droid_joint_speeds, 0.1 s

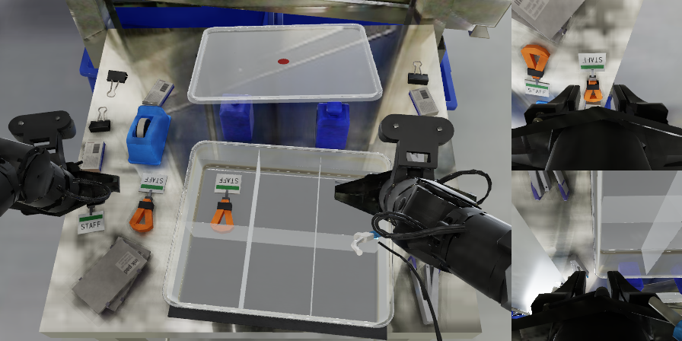R joints 39 85 -52 -37 42 69, 316 -154 106, 58 -4 -82, 8 100 1, 27. L joints -7 88 -52 11 44 -24, 316 293 59, 29 11 -95, -20 98 5, 43. Camera 7 -14 705, 49 6 -87, 4 -100 -5

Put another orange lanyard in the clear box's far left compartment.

[-0.01, 0.00, -0.01, 0.02, 0.01, -0.03, 0.65, -0.03, 0.02, 0.09, 0.04, -0.16, -0.08, 0.43]
